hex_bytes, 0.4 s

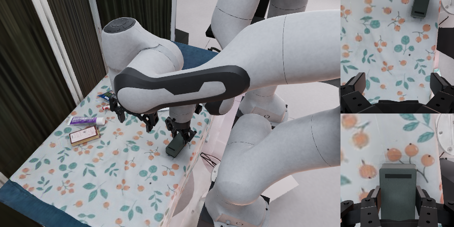R 38 853 596, 0 100 1, 82 0 -57, 41. L -107 601 471, 0 100 -1, 91 0 -40, 85. Camera 898, 0 76 65, 100 0 0

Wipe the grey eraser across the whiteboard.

8487C15497EA8137FEFA3800800800800800800000
